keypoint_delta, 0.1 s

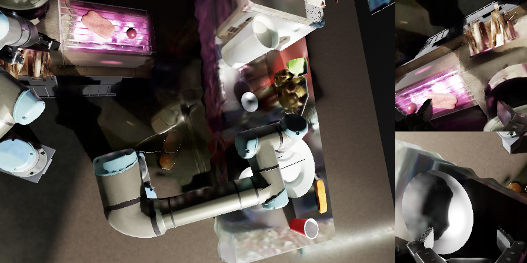R 597 764 46, 25 92 -31, -46 40 79, 88. L -162 857 454, 16 87 46, -94 0 33, 88. Camera 1276, 41 89 19, 91 -42 0

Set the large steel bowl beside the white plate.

R482496507498501502490499486
